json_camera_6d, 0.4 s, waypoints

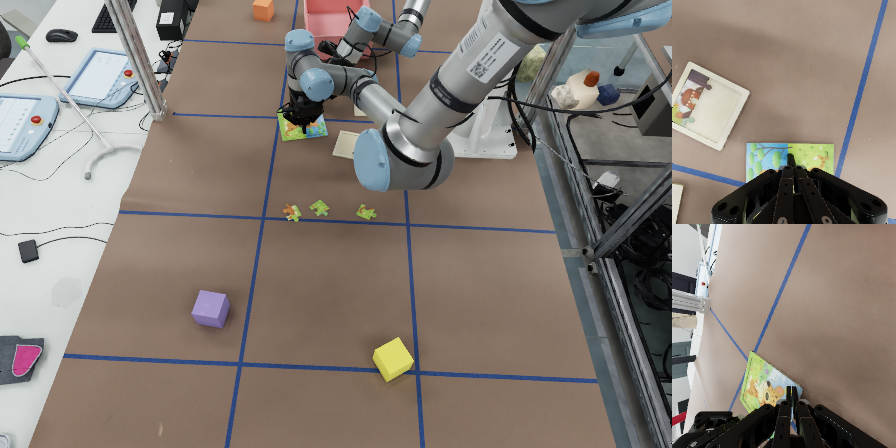R -58 -395 1479, -52 69 50, 69 0 72, 5. L -100 -298 1414, -2 56 83, -97 17 -14, 0. Camera 1017, 2 -56 -82
{"right": {"position": [-0.058, -0.395, 1.479], "rotation": [-0.498, -0.721, 0.482, 0.695, 0.001, 0.719], "gripper": 0.005}, "left": {"position": [-0.100, -0.298, 1.414], "rotation": [0.224, 0.807, -0.547, -0.974, 0.174, -0.141], "gripper": 0.000}}

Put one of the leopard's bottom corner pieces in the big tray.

{"right": {"position": [-0.057, -0.395, 1.482], "rotation": [-0.498, -0.723, 0.479, 0.698, -0.006, 0.716], "gripper": 0.005}, "left": {"position": [-0.101, -0.304, 1.409], "rotation": [0.222, 0.807, -0.547, -0.975, 0.173, -0.140], "gripper": 0.040}}
